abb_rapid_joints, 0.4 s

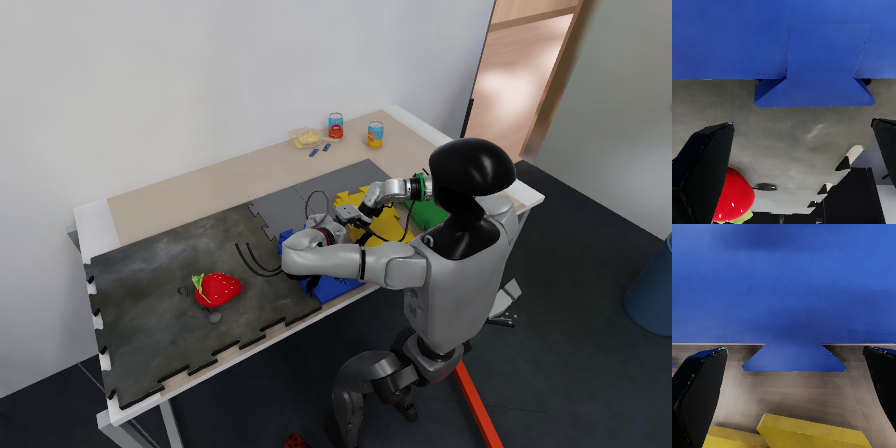R joints -78 -24 67 16 38 40 44, 289 89 45, -2 63 -77, 100 8 3, 78. L joints -80 77 -91 -33 9 71 -79, 223 257 52, -1 37 -93, -99 -12 -4, 76. Camera -354 467 828, 63 -35 -69, -48 -88 0
T_ROB_R: MoveAbsJ [-77.9,-23.6,66.5,15.7,37.8,39.5,44.2], vmax, fine, tool0;
T_ROB_R: g_MoveTo 78.1;
T_ROB_L: MoveAbsJ [-80.5,77.1,-90.6,-33.3,8.9,71.4,-78.7], vmax, fine, tool0;
T_ROB_L: g_MoveTo 76.5;

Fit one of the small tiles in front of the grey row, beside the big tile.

T_ROB_R: MoveAbsJ [-72.2,-48.2,61.1,-12.2,44.8,48.6,41.3], vmax, fine, tool0;
T_ROB_R: g_MoveTo 60.3;
T_ROB_L: MoveAbsJ [-81.4,75.2,-75.5,-10.0,-15.2,57.0,-70.6], vmax, fine, tool0;
T_ROB_L: g_MoveTo 34.8;
